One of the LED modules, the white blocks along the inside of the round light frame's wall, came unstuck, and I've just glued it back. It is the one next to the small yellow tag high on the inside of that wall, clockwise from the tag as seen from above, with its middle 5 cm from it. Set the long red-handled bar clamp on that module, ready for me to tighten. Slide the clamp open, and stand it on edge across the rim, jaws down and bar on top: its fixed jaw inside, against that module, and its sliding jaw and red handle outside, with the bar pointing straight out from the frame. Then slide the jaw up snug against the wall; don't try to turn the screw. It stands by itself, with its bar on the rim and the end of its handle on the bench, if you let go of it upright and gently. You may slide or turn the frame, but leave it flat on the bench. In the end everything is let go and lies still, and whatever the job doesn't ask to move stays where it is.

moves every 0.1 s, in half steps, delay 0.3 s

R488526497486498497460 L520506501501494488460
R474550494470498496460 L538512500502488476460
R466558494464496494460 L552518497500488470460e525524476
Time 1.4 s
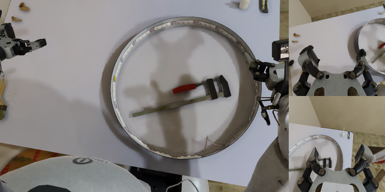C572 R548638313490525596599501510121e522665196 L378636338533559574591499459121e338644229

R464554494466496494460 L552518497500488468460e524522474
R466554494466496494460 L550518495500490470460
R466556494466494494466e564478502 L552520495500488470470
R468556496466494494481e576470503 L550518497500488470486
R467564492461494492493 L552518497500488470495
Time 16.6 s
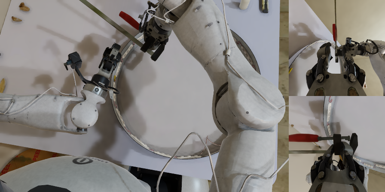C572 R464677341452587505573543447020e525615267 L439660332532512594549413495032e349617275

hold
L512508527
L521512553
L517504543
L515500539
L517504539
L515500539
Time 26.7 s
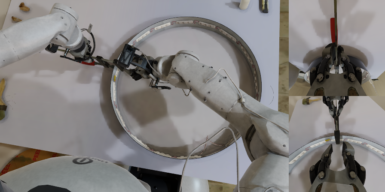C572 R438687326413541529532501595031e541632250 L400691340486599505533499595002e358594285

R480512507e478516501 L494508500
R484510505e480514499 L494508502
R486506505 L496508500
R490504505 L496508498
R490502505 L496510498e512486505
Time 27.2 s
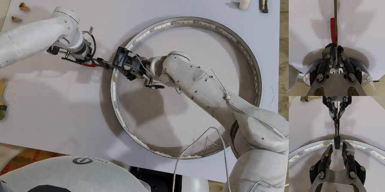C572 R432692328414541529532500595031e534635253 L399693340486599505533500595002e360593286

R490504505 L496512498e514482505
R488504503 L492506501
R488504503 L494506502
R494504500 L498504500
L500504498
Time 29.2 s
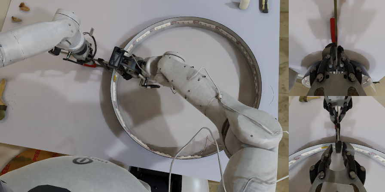C572 R429693329414541529532500595031e530636254 L399697341487599505532500595002e363591287

hold
Le494508498
R500500504500500500493
R500500506500500500493
R500498504500500500471
R498496502500500502474
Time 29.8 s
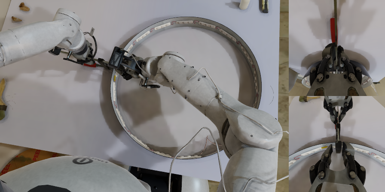C572 R429694329414541529532500595029e530636254 L399697341486599505533500595002e363591287

R498496502500500502482
R498496502500500500482
R498496502500500500482
R498496500
R498496500
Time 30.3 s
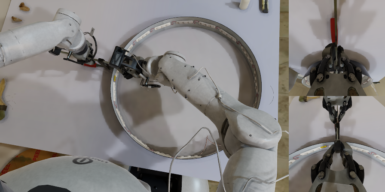C572 R430694330413541529532501595018e530636254 L399697340486599505533500595002e363591287

R498496502
R498496502
R498496500
R498496500
R498496502
R498496502
R498496500
R498496500
R498496502
R498496502
R498496500
R498496500
R498496502
R498496502
R498496500
R498496500
R498496502
R498496502
R498496502
R498496500
R498496500
R498496502
R498496502
R498496500 L500500500500500500514
R498496500 L500500500500500500507
R498496502
R498496502 L504498502
R498496500 L504498502
R498496500 L504498502
R498496502 L502498502
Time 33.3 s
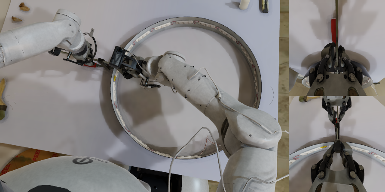C572 R429694330413541529532501595018e530636254 L398697340486599505532500595008e363592287

R498496502 L502498502
R498496500 L504498502
R498496500 L504498502
R498496502 L502498502
R498496502 L504498502
R498496500 L504498502
R498496500 L504498502
R498496502 L504498502
R498496502 L504498502
R498496500
R498496500
R498496502
R498496502
R498496500
R498496500
R498496502
R498496502
R498496500
R498496500
R498496502
R498496502
R498496500
R498496500
R498496502
R498496502
R498496500 L504502498
R498496500 L508504497
R498496502 L510504497
R498496502 L510506495
R498496500 L510508495e516488505
R498496500 L510508495e518486505
R498496502 L506502500
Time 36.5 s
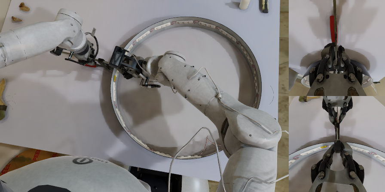C572 R429694330413541529532501595018e530636254 L401698340487599505532500595008e364591288

R498496500 L506500498
R498496500 L508502497
R498496502 L510500495
R498496502 L512500495
R498496500 L512500495e514484503
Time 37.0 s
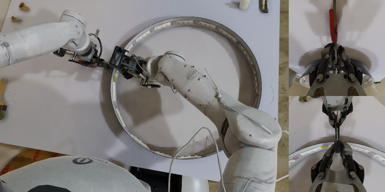C572 R429694330413541529532501595018e530636254 L404698339486599505532500595008e368590289

R498496500 L514500495e518484503
R498496502 L510498495
R498496502 L508500496
R498496500 L510500495
R498496500 L510500495
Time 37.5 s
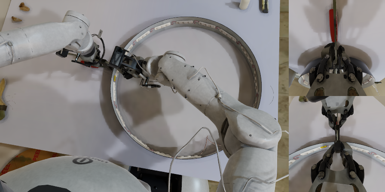C572 R429694330413541529532501595018e530636254 L406698338486599505532500595008e370588289

R498496502 L512500495
R498496502 L512500495
R498496500 L514500495e514490501
R498496500 L518500493e514488503
R498496502 L518500493
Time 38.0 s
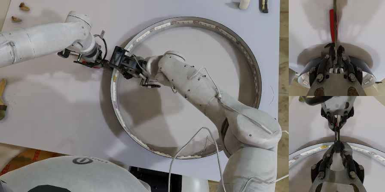C572 R429694330413541529532501595018e530636254 L408698338485599505532500595008e371588289

R498496500 L514500493
R496496500 L514500495
R496496500 L514500495
R496496500 L512500495
R498496500 L512500495
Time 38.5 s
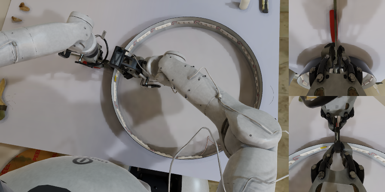C572 R430694330414541529532501595018e530636254 L408698337485599505532500595008e373587290

R498496500 L512500495
R496496500 L512500495
R496496500 L512500495
R498496500 L512500495
R498496500 L514500495
R496496500 L514500495
R496496500 L512500495
R496496500 L516500493
R496496500 L518500493
R496496500 L519500491
R498496500 L523500490
R498496500 L525498490
R496496500 L529498488
R496496500 L500500500500500500500
R496496500
R496496500
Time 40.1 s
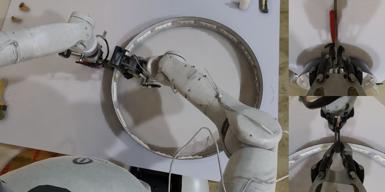C572 R430694330414541529532501595018e530636254 L408698337483598506532500595008e374587290

R496496500
R496496500 L500500500500500500526
R496496500 L498500500500500500526
R496496500502500500520 L494500502500500500517
R496496500502500500520 L490500503
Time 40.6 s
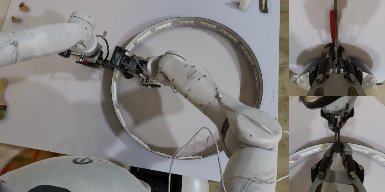C572 R430694330414541529532501595018e530636254 L409698337484599506532500595017e374587290

R498496500500500502518 L486498503
R500498502500500500505 L486496503
R502498500 L486490503
R504498500 L486484503
R516492497 L480468505
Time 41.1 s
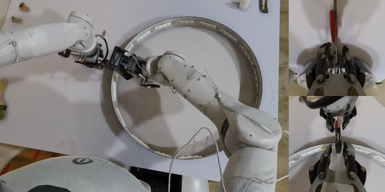C572 R429693330414541529532500595037e531636254 L408697338484599506532500595033e373586289

R528488494 L476458506
R542476491 L469450512
R547466487 L465448512
R547450489 L457444515
R545440489 L455442513
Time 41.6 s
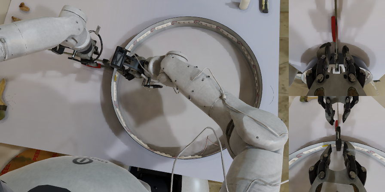C572 R433691328414541529532500595037e535635252 L404689339485599505533500595033e369581288

R534446492 L467462510e489466489
R522464497 L482484507e504478496
R514476495e515500487 L490496501
R514482497e511502489 L492498501
R512486497 L492500501
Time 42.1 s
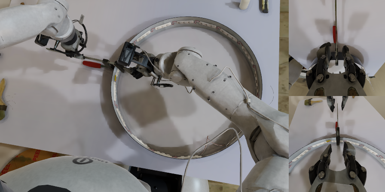C572 R442680325414541529532500595037e545631248 L397678342485599506532500595033e364574286

R510490497 L492500501
R508490497 L492498501e510488499
R508488499 L492498501e512486499
R510488499 L492498503
R508490499 L492500501
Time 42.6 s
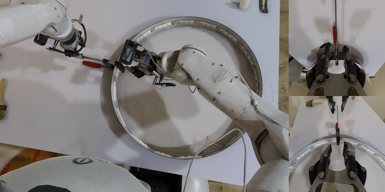C572 R444676324414541529532500595037e548630247 L397678341485599505532500595033e365573286

R506496500 L494500500
L496500500
L496502500
L494502500
L494502498
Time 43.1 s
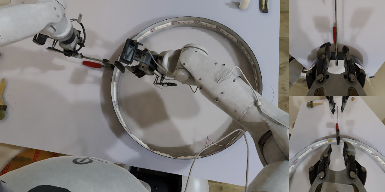C572 R445675324414541529532500595037e549629246 L397678342485599506532500595033e366571285

L494502498
L494502500
L494500500
L494500500
L494500500
L494502500
L494502500
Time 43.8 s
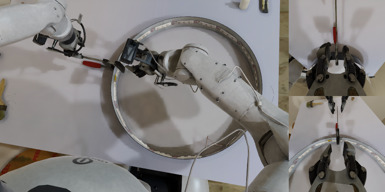C572 R446674324414541529532500595037e549629246 L397677342485599506532500595033e366571285

L496502500
L496502500
L494502500
L496502500
hold
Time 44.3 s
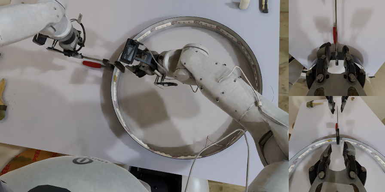C572 R446674324414541529532500595037e549629246 L396677342484599506532500595033e366571285

hold
hold
hold
hold
hold
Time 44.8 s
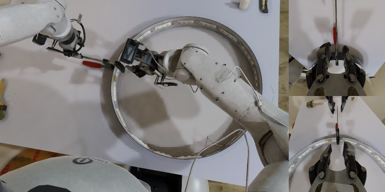C572 R446674324414541529532500595037e549629246 L396678342484599506532500595033e366571285

done
